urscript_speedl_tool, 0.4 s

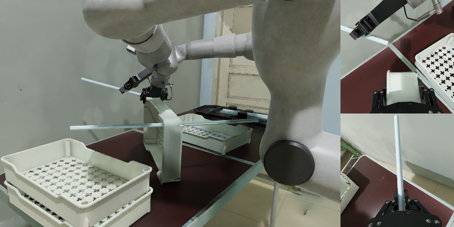R -191 204 1104, -80 54 -25, -3 38 93, 10. L -64 221 1001, -21 64 74, 97 4 24, 57. Camera 411, 0 26 96, 100 0 0

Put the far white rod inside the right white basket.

speedl(in_tool([0.003, -0.001, -0.002, 0.00, -0.01, 0.00]), a=5) # right
rq_move(255) # right
speedl(in_tool([0.000, 0.000, 0.000, 0.00, 0.00, 0.00]), a=5) # left
rq_move(196) # left
